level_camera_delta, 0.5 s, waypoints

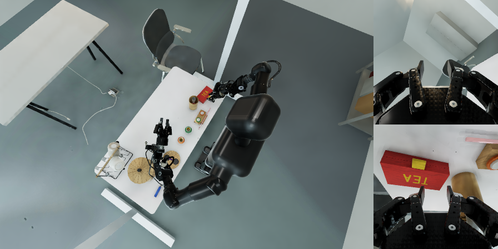R 195 1192 625, -53 82 23, -41 -1 -91, 45. L -141 919 316, 10 -20 98, 62 78 10, 48. Camera 1297, 0 95 30, 100 0 0

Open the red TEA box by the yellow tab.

R542541512501531499501 L500500500500500500501
